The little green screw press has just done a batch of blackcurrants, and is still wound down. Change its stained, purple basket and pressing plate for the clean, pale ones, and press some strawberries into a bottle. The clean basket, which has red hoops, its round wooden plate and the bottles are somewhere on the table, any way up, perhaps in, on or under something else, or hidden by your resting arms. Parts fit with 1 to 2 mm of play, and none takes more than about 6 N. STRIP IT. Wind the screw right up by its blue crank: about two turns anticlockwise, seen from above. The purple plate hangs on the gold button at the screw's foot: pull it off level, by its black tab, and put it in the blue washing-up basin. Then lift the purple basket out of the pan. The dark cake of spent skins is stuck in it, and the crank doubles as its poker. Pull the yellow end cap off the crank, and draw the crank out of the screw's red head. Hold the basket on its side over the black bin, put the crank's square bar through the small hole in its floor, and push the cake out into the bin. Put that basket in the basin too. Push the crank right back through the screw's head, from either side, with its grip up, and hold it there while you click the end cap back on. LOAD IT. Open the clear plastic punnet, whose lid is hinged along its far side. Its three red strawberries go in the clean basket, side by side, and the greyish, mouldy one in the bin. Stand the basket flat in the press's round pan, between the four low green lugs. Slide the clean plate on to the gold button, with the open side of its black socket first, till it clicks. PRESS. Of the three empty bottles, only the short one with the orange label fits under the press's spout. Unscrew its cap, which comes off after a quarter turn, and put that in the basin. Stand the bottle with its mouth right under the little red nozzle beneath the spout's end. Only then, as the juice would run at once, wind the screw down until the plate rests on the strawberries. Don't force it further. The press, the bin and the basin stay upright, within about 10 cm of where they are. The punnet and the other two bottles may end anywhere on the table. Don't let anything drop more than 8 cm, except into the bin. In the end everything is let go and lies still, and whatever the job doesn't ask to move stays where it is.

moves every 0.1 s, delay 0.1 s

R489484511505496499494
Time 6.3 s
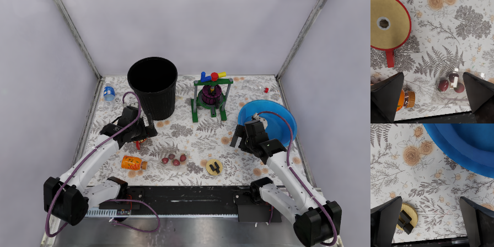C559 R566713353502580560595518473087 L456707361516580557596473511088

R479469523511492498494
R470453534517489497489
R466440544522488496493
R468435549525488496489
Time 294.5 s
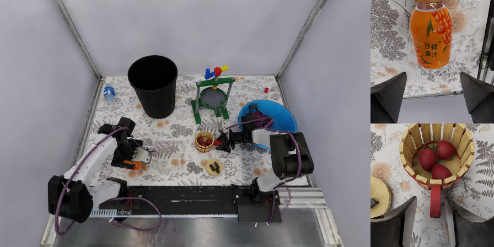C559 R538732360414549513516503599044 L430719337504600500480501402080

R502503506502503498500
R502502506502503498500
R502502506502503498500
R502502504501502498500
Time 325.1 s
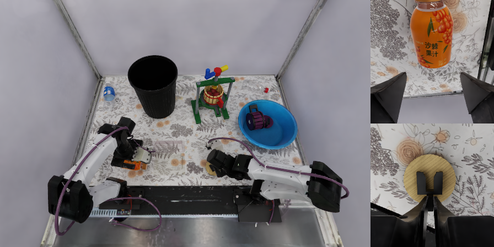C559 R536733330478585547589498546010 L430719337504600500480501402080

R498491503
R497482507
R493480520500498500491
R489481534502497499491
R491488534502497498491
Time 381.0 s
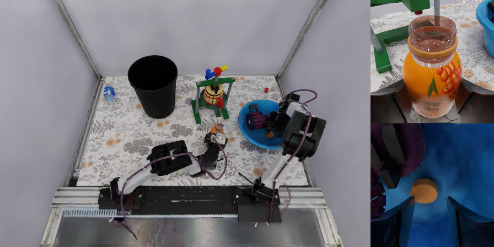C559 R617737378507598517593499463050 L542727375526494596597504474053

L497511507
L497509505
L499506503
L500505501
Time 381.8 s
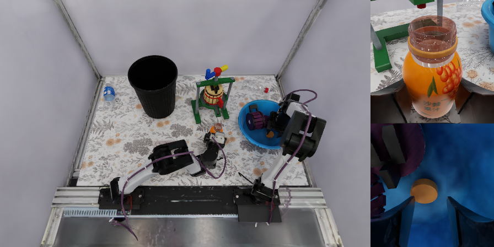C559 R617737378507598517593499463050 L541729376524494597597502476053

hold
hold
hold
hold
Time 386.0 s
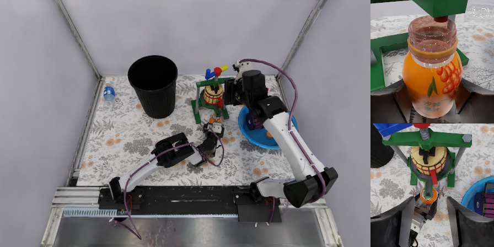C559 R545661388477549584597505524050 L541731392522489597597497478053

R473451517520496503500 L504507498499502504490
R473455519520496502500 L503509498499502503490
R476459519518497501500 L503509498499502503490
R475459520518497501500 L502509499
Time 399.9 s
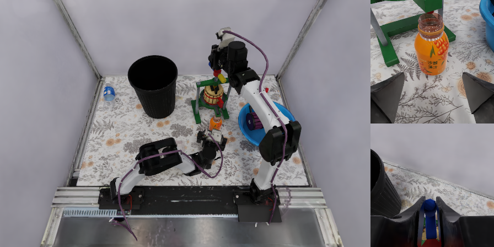C559 R534651432465521591594502535018 L537724372529505596596502471086

R538506488499500496490
R528504479500499497490
R521504473500498497490
R512503469500497498490
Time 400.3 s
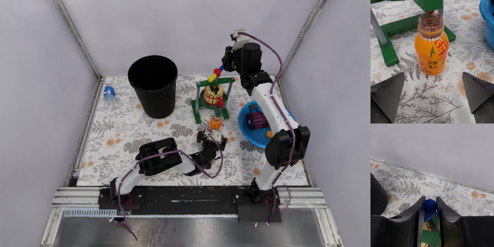C559 R546652427470523593595501531018 L537724372529505596596502471086

R505503465500496498490
R495503463500495498490
R488503462500495499490
R482503466501496499490
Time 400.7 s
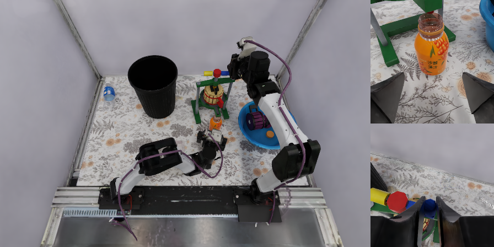C559 R549652416469523592595501532018 L537724372529505596596502471086

R476503468501497499490
R470502474
R467503480
R466503488
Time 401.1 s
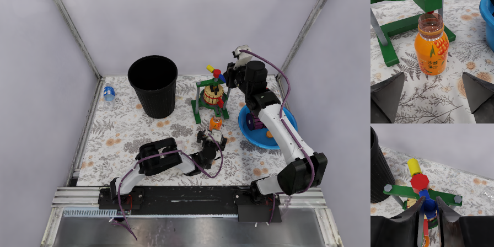C559 R541653406467523592594499534018 L537724372529505596596502471086

R465503494
R467503504
R467503512
R468502523
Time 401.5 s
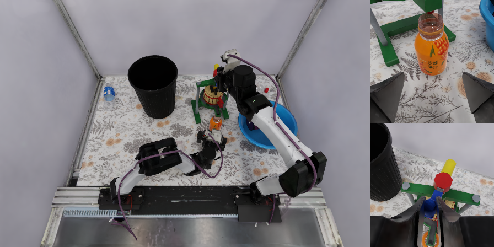C559 R531653403466523591594497535018 L537724372529505596596502471086

R471502530
R480503538
R486503542
R496503546500503501490
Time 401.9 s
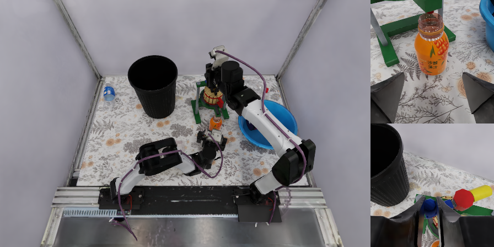C559 R522654410464523590593498538018 L537724372529505596596502471086

R503503548
R514503548
R521504546
R529504541
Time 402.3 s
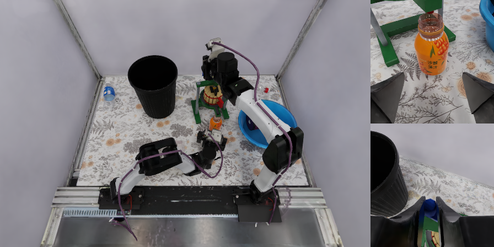C559 R521654422463522590592500538018 L537724372529505596596502471086

R536505538500503499490
R543505530500504498490
R549506524500505497490
R551507513499505497490
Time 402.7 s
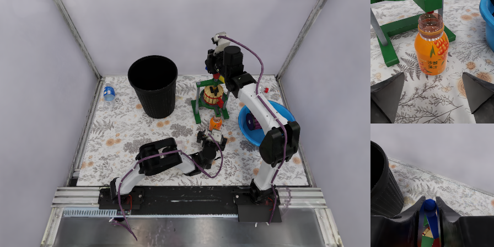C559 R527654429461520590592502539018 L537724372529505596596502471086

R551507503498504496490
R541507489498501496490
R530504480499499497490
R521504473500498497490
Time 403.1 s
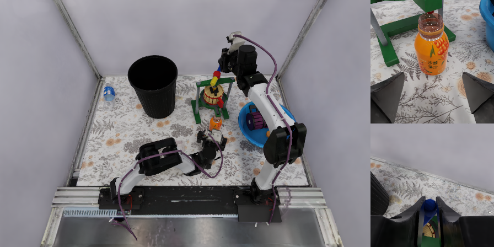C559 R544656430468522592595502532018 L537724372529505596596502471086

R515503469500497498490
R505503465500496498490
R497503463501496498490
R488503463501495498490
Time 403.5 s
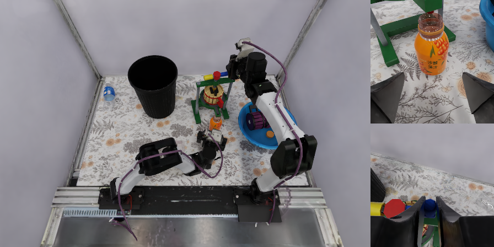C559 R549656419470523592595501531018 L537724372529505596596502471086

R484502464501496499490
R476503469500497499490
R472503473
R469503480
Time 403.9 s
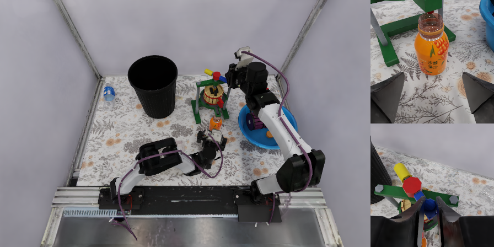C559 R544656408468523592594499533018 L537724372529505596596502471086

R470503486
R475503492
R481502498
R483502502
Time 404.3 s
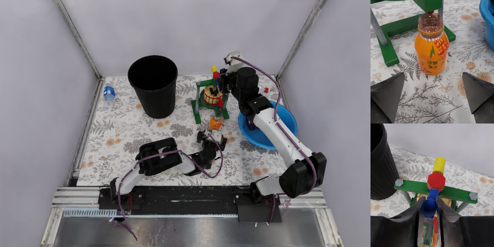C559 R536657404467523592594498534018 L537724372529505596596502471086

R483502504
R481502505
R481502506
R482502508
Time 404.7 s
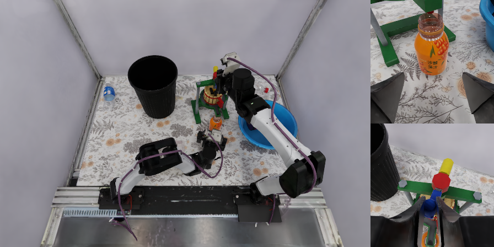C559 R534657404468523592594497533018 L537724372529505596596502471086

R483502510
R485501510
R488501510
R492501509
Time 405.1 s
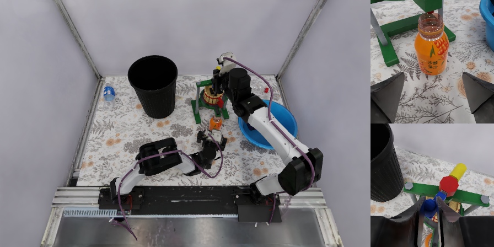C559 R530657404466523591594498535018 L537724372529505596596502471086

R494501508
R494501508
R494501508
R494501508
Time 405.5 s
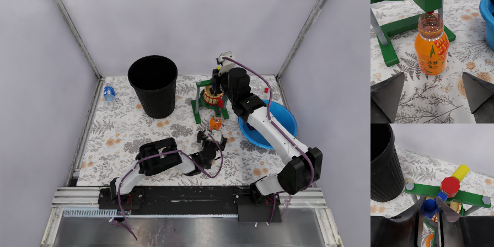C559 R530657404466523591594498535018 L537724372529505596596502471086

R495501507
R499501505
R501501503
R502501501
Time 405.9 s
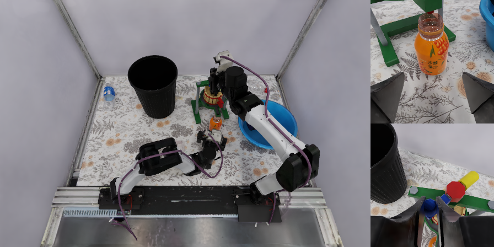C559 R528657406465523591593499536018 L537724372529505596596502471086

R502501501
R502501501
R502501501
R502501501
R502501501
R501501501
R501501501
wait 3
R495501504
R489502507
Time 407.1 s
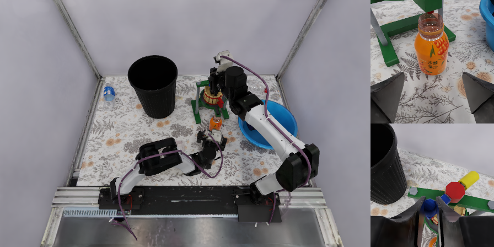C559 R528657406466522591594500535018 L537724372529505596596502471086

R484502516
R483502524
R488502530
R495503534
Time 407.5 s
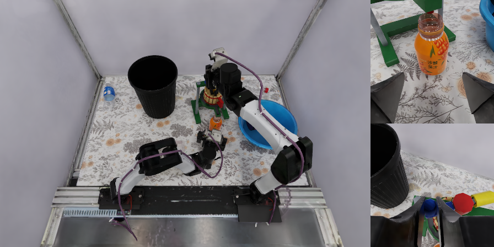C559 R522658413465522591593500536018 L537724372529505596596502471086

R503503532
R509503529
R511503523
R512503518
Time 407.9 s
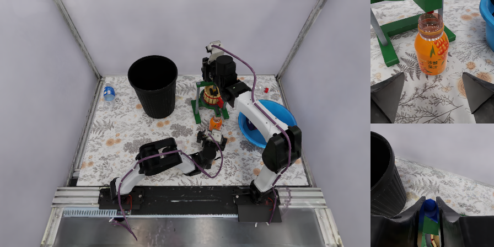C559 R522658423466521592594501535018 L537724372529505596596502471086

R512504514
R511504511
R510504508499499497490
R509504507499498497490
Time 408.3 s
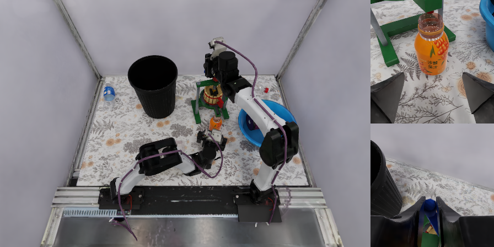C559 R525658428467521592594501533018 L537724372529505596596502471086

R506504504499498497490
R506504503499497497490
R505504503499497497490
R504503502499497497490
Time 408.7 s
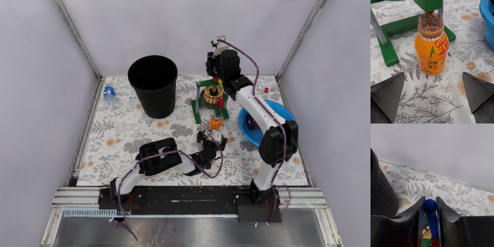C559 R527658430468521592595501532018 L537724372529505596596502471086

R502503501499497497490
R499503499499496497490
R497503497499496497490
R497503497499496497490
